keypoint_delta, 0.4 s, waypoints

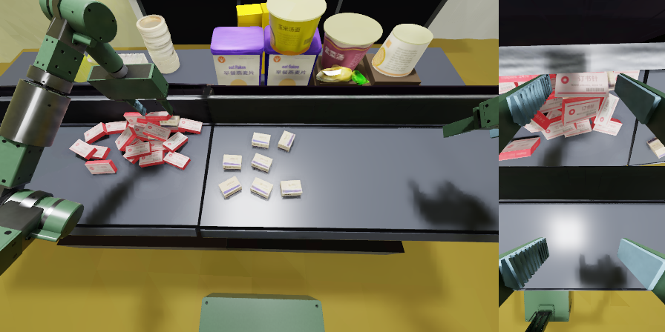R 447 329 249, 1 93 37, 100 0 -3, 86. L -287 438 421, 7 98 17, 100 -6 -5, 79. Base. Head 14 41. Camera 520, -2 89 46, 100 2 0

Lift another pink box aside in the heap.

R500500500500500500500500500 L501508501496501501504500501 B500500500 E499499
